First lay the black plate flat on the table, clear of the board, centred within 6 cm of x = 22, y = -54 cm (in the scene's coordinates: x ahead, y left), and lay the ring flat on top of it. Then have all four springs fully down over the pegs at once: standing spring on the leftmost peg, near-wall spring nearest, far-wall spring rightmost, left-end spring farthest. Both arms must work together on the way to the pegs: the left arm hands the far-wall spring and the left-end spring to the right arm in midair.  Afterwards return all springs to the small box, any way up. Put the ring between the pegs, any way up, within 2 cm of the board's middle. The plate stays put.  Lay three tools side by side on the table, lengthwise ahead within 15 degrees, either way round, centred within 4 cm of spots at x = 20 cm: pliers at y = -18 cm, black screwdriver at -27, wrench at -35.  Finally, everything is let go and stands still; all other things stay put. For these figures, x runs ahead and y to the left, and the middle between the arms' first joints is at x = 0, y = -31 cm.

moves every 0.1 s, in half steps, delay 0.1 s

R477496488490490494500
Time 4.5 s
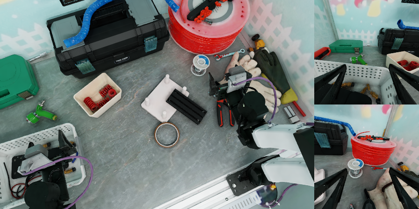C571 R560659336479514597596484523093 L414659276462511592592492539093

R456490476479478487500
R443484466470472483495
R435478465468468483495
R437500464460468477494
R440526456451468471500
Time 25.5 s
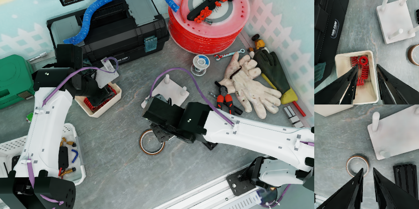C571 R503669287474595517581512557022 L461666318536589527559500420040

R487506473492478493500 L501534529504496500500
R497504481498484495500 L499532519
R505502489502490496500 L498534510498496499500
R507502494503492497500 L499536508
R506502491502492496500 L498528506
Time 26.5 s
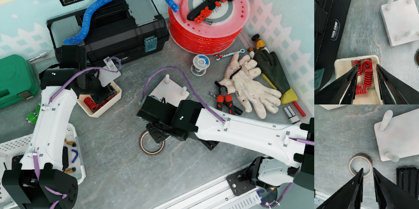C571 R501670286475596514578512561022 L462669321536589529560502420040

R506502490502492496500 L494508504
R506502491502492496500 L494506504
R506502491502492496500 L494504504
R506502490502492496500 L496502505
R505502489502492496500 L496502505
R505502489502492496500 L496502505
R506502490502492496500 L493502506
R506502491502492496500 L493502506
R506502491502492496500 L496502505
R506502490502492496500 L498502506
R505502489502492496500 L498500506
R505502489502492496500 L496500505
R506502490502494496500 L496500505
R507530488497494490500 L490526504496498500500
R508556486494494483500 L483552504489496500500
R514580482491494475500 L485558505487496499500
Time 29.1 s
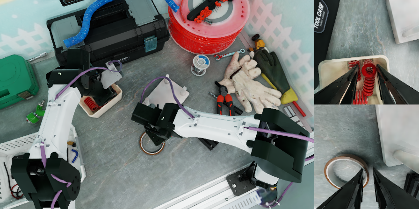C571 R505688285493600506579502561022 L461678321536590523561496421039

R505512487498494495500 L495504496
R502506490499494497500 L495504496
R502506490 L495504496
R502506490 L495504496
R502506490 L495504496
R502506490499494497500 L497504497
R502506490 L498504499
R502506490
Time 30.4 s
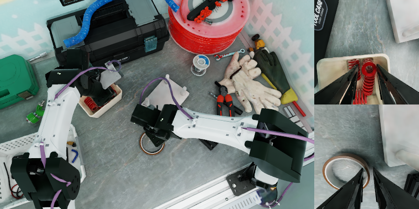C571 R505688284494600507578501563022 L460679321537590522561495421039

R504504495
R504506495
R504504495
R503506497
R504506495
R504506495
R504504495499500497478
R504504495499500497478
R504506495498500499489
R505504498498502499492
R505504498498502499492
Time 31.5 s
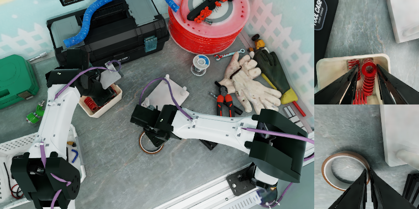C571 R505688284494600507578500563008 L460679321537590522561494421039

R505506498498502499492
R505504498
R505504498
R503492497
R504478495
R503460497
R502440496
R503406499
R507380499
R512350496
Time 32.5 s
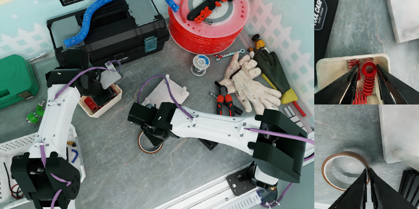C571 R503681284495600506577500563008 L460679321537590522561494421039

R518328492
R523374492
R530428491
R535478488496502494493
R530494491496502494493
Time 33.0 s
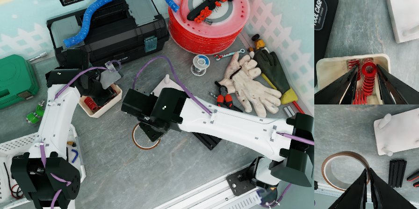C571 R502662285493599507577501563008 L460679321537590522561494421039

R522492494
R519492495
R519492495
R519492495
R519492495
R519492495
R519492495
R519492495
R517492496
R512490496
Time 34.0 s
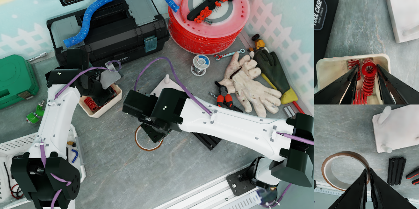C571 R504663284494600506577500563008 L460679321537590522561494421039

R507490499
R504494500
R504496500
R503496499
R503494499
R502494501
R502496501
R502496501
R502496501
R502496501
R502496501
R500496500
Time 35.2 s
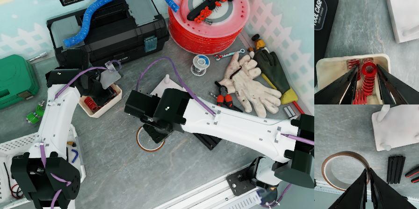C571 R505662283494600506577501563007 L460679321537590522561494421039

hold
hold
hold
hold
R528502511502500501493 L500500500502500501460
R556504521504498502493 L500500500502500501460
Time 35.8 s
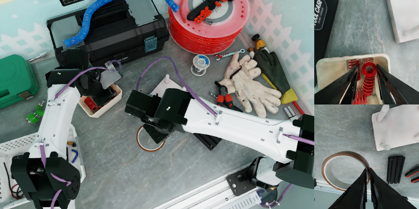C571 R505661283494600506577501563007 L460679321537590522561494421029

R580506531506496502493 L498500499502500501471
R555498533507496505493 L498500499502500501471
R548500537508492507493 L498500499502500501471
R548506535509488506493
R565516535507488503493
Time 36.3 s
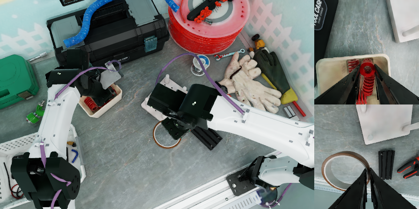C571 R520662286494600507577500564007 L460679321537590522561494421029

R575510539507488503493
R570506539509488504493
R568508539509486504493
R571512538507486503493 L497488497
R574514537507484503493 L497474497
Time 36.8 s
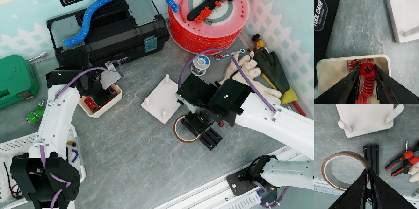C571 R537663292494599509575499566007 L460679321537590523561495421029

R570514535507484503493 L497464497
R554530531506484502493 L491436494501500503490
R539548527506484502493 L484406496506500502490
R521552524503486503493 L484402502510500502490
R505558519503488503493 L482390501514500502490
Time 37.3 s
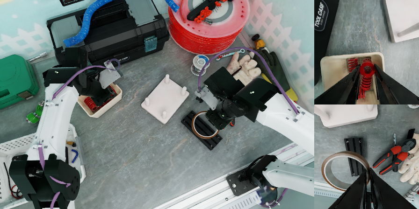C571 R551669295495599510573497569007 L460673320537590522561494421029

R492556520503490503493 L483380500520500499490
R486564518503492503493 L486362498527502498490
R489554517 L488364502529502499490
R489550517 L521366502530502501490
R486542518 L551378501527502502490
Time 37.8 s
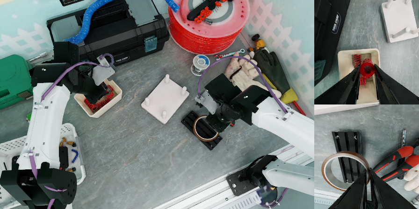C571 R552678295494599510570497571007 L458663319536589526563497422029

R487538516 L567396499524502504490
R490534513 L586418496517502505490
R491530511 L593434490513500505490
R491526511 L586446490509496504490
R494520510 L583456486507494505490
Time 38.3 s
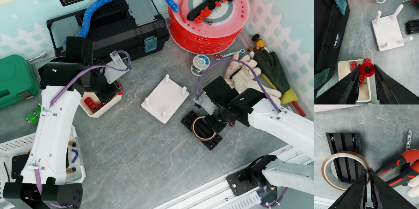C571 R551681296493599511570497571007 L473656317536589527560500420029

R495512511500500500493 L581458486504492506490
R496506509 L580458485504492506490
R496506509 L555456492507494505490
R496506509501500498514 L548458498512494503490
R496506509501500498513 L538462507519492501490
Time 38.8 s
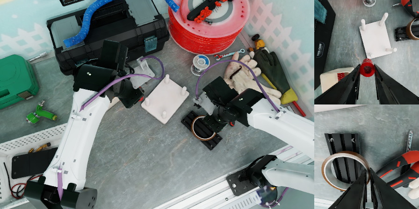C571 R551682296493599511570497571008 L489657312534591523560498420029

R496506509501500498511 L530466510520492499490
R496506509 L521474513517494500490
R496506509 L516466519517496500490
R496506509 L509470521515498500490
R494504509 L506478517513498501490
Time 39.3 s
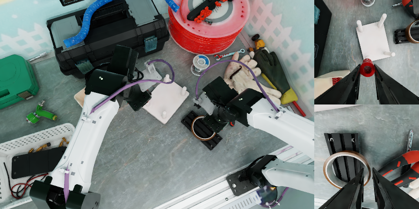C571 R551682296493599510570497571019 L492660312532591524562499421029

R494500509 L505482515510498502490
R494498509 L506476511509500499490
R494496509 L507468509510500497490
R495496507 L508462507510502497490
R495496507 L508458507510502496490
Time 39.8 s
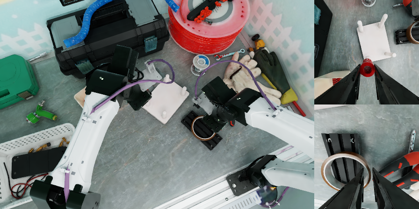C571 R551683296494599510570497571019 L492661312533591525562499422029

R497496507 L508458507510502496490
R497496507 L508458507510502496490
R497496507 L509460506510502496490
R495496507 L509460506510502496490
R495496507 L509460506510502496490
R495496507 L508460507510502496490
R495496507 L508460507510502496490
R495496507 L508460507510502497490
R497496507 L506460507510502497490
R498494506 L508460507510502497490
R498496506 L506464507508502497490
R498496504 L507466505508502497490
R498496504 L507468505508502497490
R499496502 L505472504508502497490
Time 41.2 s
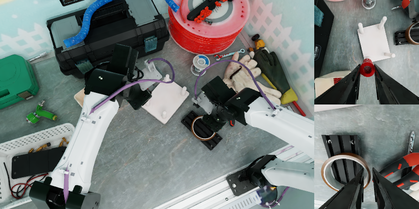C571 R551683297493599511570497571019 L492659313533591526562500421029

R499496502 L505472504508502497490
R499496502 L505472504508502497490
R498496504 L505472504507502499490
R499496502 L505472504507502499490
R499496502 L505472504507502499490
L505472504507502499490
L505472504507502499490
L505474504507502499490
L504480502
L503486499
L503492499
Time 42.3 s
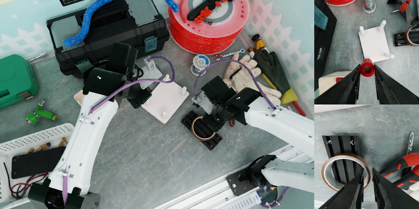C571 R551683297493599511570497571019 L492657313534590528562501421029

L503492499
L503492499
L503492499
L503494499
L503494499
L503494499
L503494499
L503494499
L503494499
L503494499
R500480500 L506504496500502500490
R500462500 L507516494496502500490
R500434500 L509518493
R504418495 L509522493495502502490
R510424487 L509524493495502502490
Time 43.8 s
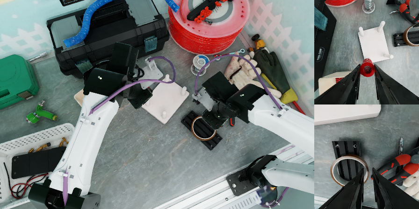C571 R549674299491599514570496571019 L493657313534590527561501421029

R509430484495492502500 L504518495
R508440481494484504500 L499514497497500501490
R496448494499472513510 L496514498
R484454507506464522510 L496514500
R479464509509458525513 L496514500
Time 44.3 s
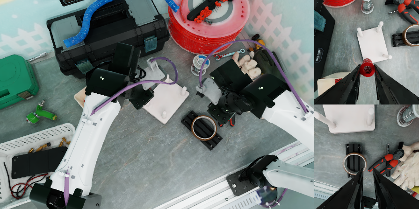C571 R548660301485597517564496577028 L494657313534590527561501421029

R475468507510454528507 L497514501
R469466511512452529511 L496514500
R468464515512454529507 L496514500
R470470516512462524500 L497512501
R470476516510462523507 L496514500
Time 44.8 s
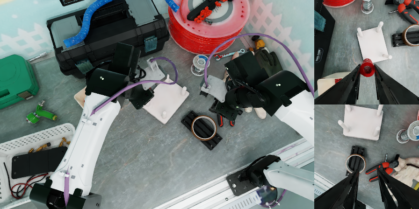C571 R547655302469594517545499589040 L494657313534590527561501421029

R471482514508464523507 L496512500
R472484515506466522505 L496514500
R479492509502476516500 L496514500
R487502501499484508500 L497512501
R493510495497492503500 L497514501
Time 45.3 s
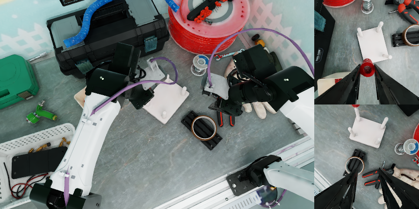C571 R545652304460590516531497595047 L494657313534590527561501421029

R495510496495496502500 L496514500
R494510498495496502500 L496514500
R494510498495498502500 L496514500
R494510498495498502500 L497512501
R494510498494498504500 L498514499
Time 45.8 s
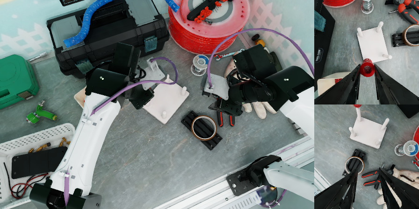C571 R545652304460590516530497595047 L494657313534590527561501421029

R494510498494498504500 L498514499
R494510498494498504500 L497512501
R494510498494498504500 L496512500
R495510496494498504500 L496514500
R495510496495498502500 L496512500
R494510498495498502500 L498512499
R494510498495498502500 L498512499
R495510496495498502500 L498514499
R494510498495500502500 L497518501496500500490
R494510498495500502500 L500526500
R494510498495500502500 L500532500493500501490
R494510498495500502500 L502538501492500503490
R494510498495500502500 L499546502490500503490
R494510498495500502500 L499552502488500504490
R495508496 L499552502488500504490
R497506497 L499558502488500504490
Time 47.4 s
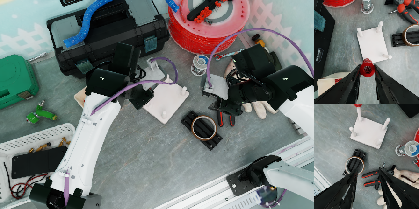C571 R545653304460591514530498596047 L494657313534590527561501421029

R499504497 L499562502488500504490
R499504497 L500562500488500504490
R499504497 L500556500488500504490
R501506498 L500550500490500503490
R500504500 L500550500490500503490
R501506498 L500550500490500503490
R501506498 L500550500490500503490
R500506500 L500550500490500504490
R500506500 L500550500490500504490
R501506498 L498546499490500503490
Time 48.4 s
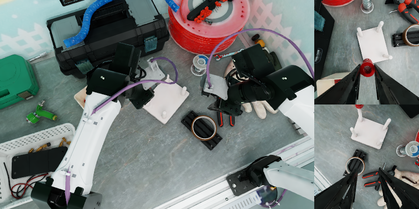C571 R544653304459590514529499596047 L494659313534591525561500421029

R501506498 L498532499493500501490
R501506498 L499522497
R501504498 L498522499
R501506498 L498522499
R501506498 L498522499
R501506498 L498522499
R501506498 L498522499
R501506498 L498522499
R501506498 L499522497
R502506496 L499522497
R502506496 L499522497
R502504496 L498522499
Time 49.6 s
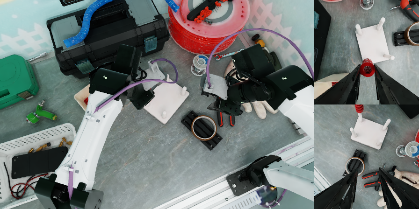C571 R544653304459590514529499596047 L494661313534591524561499421029

L498520499
L498520499
L498520499
L492500499500498500490
L486480498503496499490
L487482499
L492480499
L494480500
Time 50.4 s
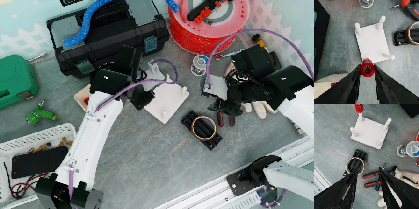C571 R544653303459590513530499595047 L494662313533591524561498421029

L494480500
L493478501
L493478501
L493478501
L493478501
L493478501
L494478500
L494478500
L494478500
L494478500
L494478500
L493478501
L494478500
L494478500
L494478500
L494478500
L493478501
L494478500
L494480500
L494484500
L494486500
L494490500
L494490500
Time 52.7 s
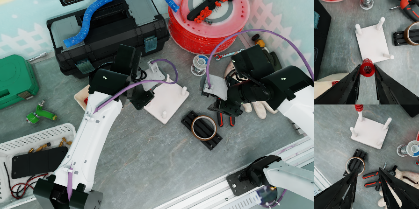C571 R544653303459590514530499595047 L494661313534591524561499421029

L494490500
L493488501
L493490501
L493488501
L493488501
L493488501
L493488501
L494488500
L496500500500500500490
L497508501
L498514499497500501490
L500518500
L499518502496500500490
L500524500
L499526502495500502490
L499522502
L499516502
L499516502
L499516502
L499516502
L501516503
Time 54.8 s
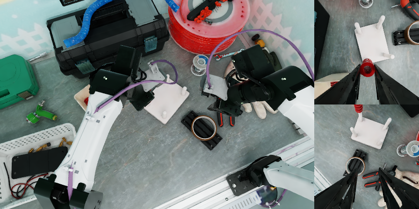C571 R544653303459590514530499595047 L494661312533591524561498421029

L501516503
L499520502
L499520502
L501518503
L501518503
L501518503
L501520503
L499520502
